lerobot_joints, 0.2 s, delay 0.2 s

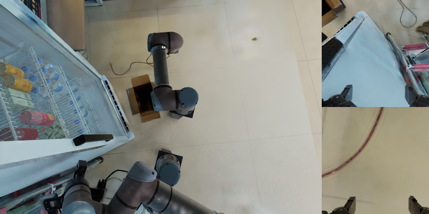R joints 20 11 59 -160 -90 81, 345 -775 102, -1 0 -100, 49 -87 0, 87. L joints 73 -126 111 -103 -82 -16, 377 272 1076, 49 -1 -87, -2 100 -2, 88. Camera 97 23 1778, 4 -15 -99, -97 -26 0
{"right_j1.pos": 20.0, "right_j2.pos": 11.1, "right_j3.pos": 59.3, "right_j4.pos": -160.2, "right_j5.pos": -89.7, "right_j6.pos": 81.3, "right_grip.pos": 99, "left_j1.pos": 73.1, "left_j2.pos": -125.7, "left_j3.pos": 111.1, "left_j4.pos": -103.1, "left_j5.pos": -82.3, "left_j6.pos": -15.7, "left_grip.pos": 100}

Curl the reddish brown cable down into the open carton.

{"right_j1.pos": 19.3, "right_j2.pos": 13.8, "right_j3.pos": 56.6, "right_j4.pos": -160.3, "right_j5.pos": -89.4, "right_j6.pos": 80.9, "right_grip.pos": 100, "left_j1.pos": 73.0, "left_j2.pos": -125.7, "left_j3.pos": 111.1, "left_j4.pos": -103.1, "left_j5.pos": -82.3, "left_j6.pos": -15.7, "left_grip.pos": 100}
